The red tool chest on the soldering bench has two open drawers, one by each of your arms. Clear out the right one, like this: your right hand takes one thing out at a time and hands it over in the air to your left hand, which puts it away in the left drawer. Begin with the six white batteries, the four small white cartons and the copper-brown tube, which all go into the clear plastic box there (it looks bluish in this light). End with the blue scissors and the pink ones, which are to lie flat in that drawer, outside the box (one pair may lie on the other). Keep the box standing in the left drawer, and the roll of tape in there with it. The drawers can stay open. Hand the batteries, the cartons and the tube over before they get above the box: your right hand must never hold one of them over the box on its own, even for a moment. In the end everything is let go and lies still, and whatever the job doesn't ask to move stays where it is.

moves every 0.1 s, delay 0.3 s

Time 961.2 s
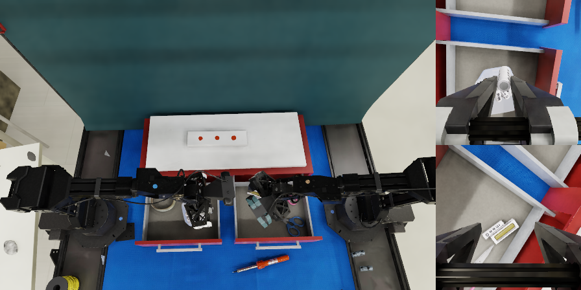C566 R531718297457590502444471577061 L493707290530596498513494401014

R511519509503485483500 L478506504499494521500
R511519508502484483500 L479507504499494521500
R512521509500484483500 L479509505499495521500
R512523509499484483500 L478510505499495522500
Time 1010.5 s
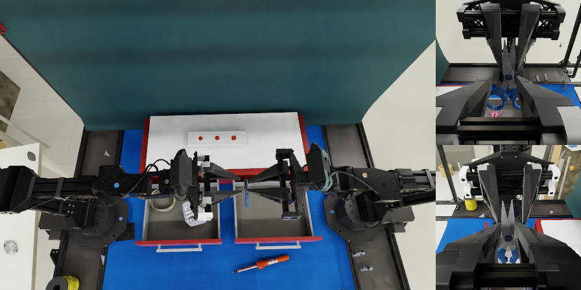C566 R518645290401516500500500600014 L514649291599514504504500400026

R499492500 L503498497
R499494500 L502499497
R499497499 L501496497
R500498498 L500496499
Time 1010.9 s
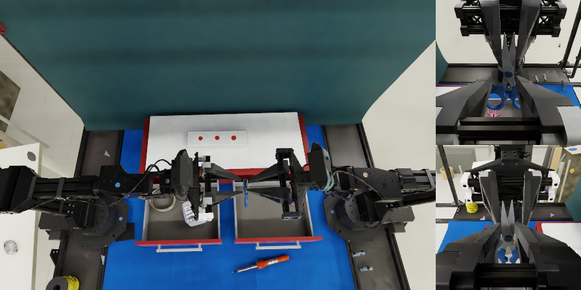C566 R518643289401514500500500600014 L515649291599514503503500400026

L500497500
hold
hold
hold
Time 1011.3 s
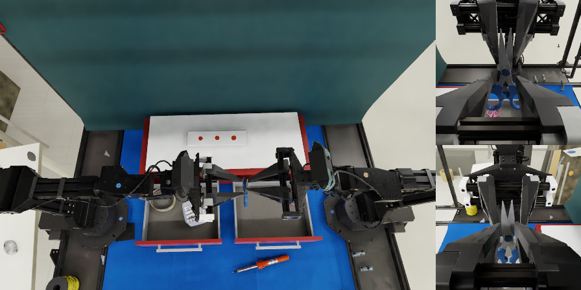C566 R518642289401513500500500600014 L515649290599514503503500400026

hold
hold
hold
L501503499
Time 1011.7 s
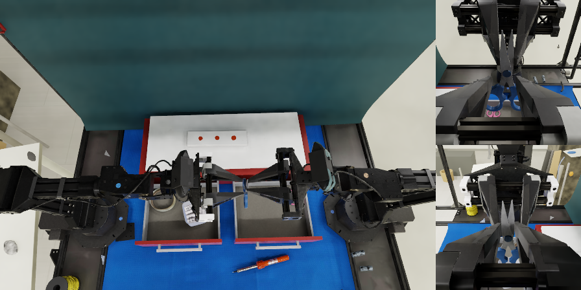C566 R517642289401513500500500600014 L515649290599513503503500400026

L503505498
L503506498
L505506498
L506506499
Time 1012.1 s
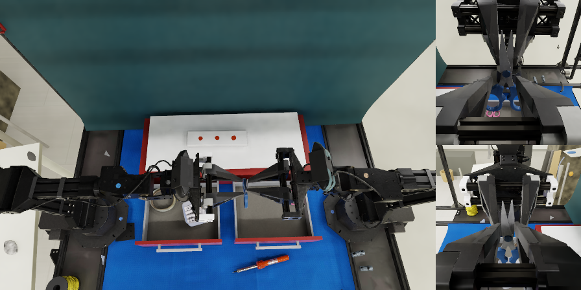C566 R517642289401513500500500600014 L516649290599513503503500400026

L505505500
L506503500
L508502500
L506501500
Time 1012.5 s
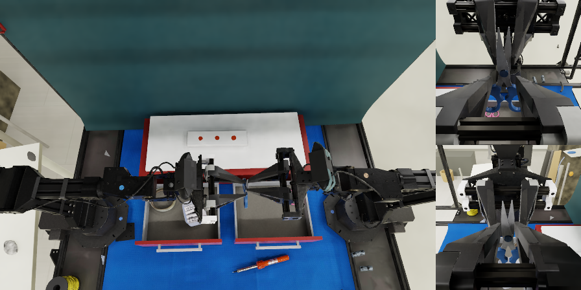C566 R517642289401513500500500600014 L517650289599513503503500400026

L503501500
hold
hold
hold
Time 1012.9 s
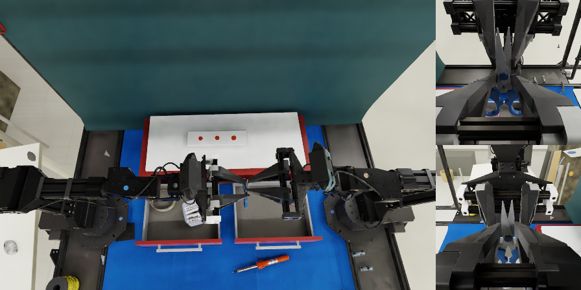C566 R517642289401513500500500600014 L519651289599513503503500400026

L501500500500500499481
L501500501500500499481
L500502500500500500490
L500501500500500500490
L500501500500500500490
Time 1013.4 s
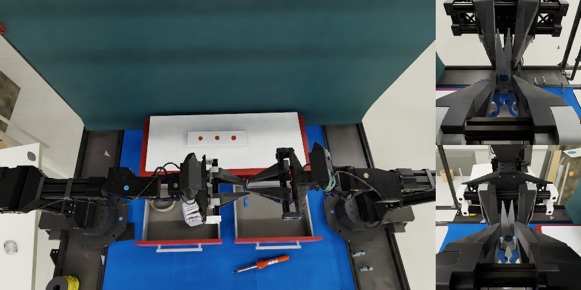C566 R518642289401513500500500600014 L519650289599513503503500400018

L500501500
hold
hold
hold
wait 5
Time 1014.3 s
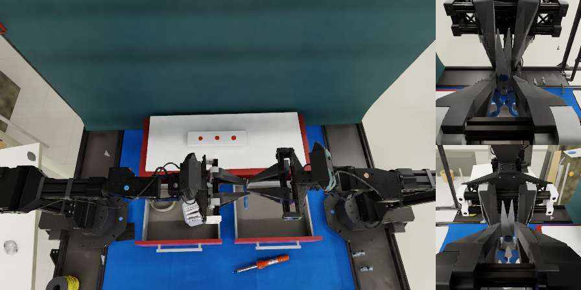C566 R518641289401513500500500600014 L519650289599512503503500400018

hold
hold
R500501500500499500528
R500500500500499500528
R500500501499500500521
R500499502
R500500502
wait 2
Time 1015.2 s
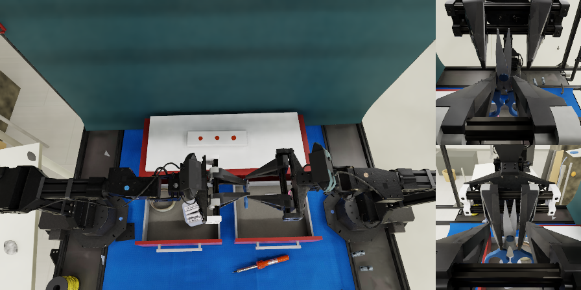C566 R518642288401513498498500600041 L519650289599512503503500400018

R506499501 L496500500
R512501501 L492499501
R519508502507500497500 L483500500499500502490
R523515502513500494500 L476501501498500504490
R521521504518499491500 L472507501495499508490
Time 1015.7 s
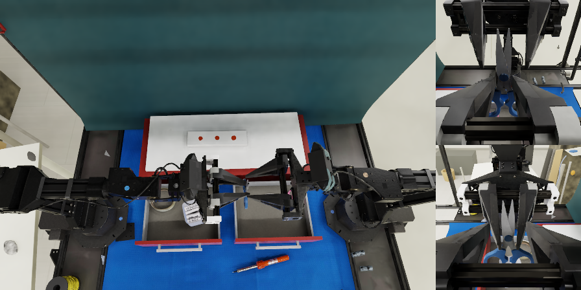C566 R518642289401514499499501600041 L519651289599513503503500400018

R518524504520498490500 L472513500493499511490
R515525504520497489500 L474518500492498513490
R514526504520497489500 L476519501492498513490
R513525505519497489500 L477520500493498513490
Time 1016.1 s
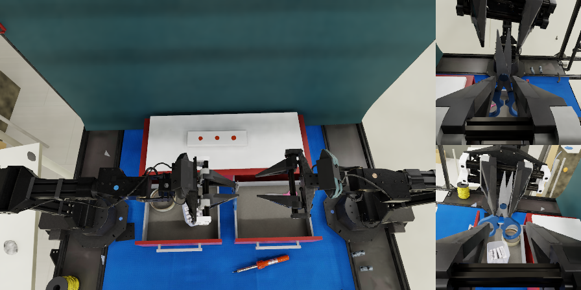C566 R524648290402521501498485599041 L512654289598521502503496400018

R513524504519497488500 L478520501493497514490
R512524504519496488500 L478521500492497514490
R512525504519495488500 L478522500493497514490
R511525504518494488500 L479521500493496514490
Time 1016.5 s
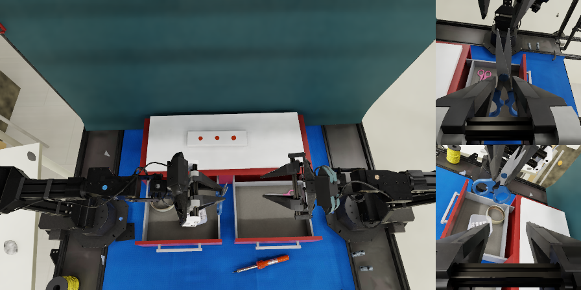C566 R529657292405532504490461591041 L504662288593537502507486401018

R512525503518493488500 L479522500493496514490
R512526504517493488500 L479521500494496514490
R512525504517493488500 L478522499494496514490
R512525506517493488500 L479522500494495514490
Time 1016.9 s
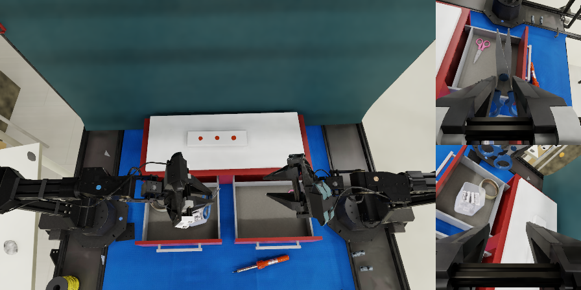C566 R532666294411544507477442578041 L497670288585552501515478404018

R511525505516492487500 L479522499494495514490
R511525505516492487500 L479522499494495514490
R511526505515492487500 L478523499495495514490
R511529505515491486500 L478522499495494514490
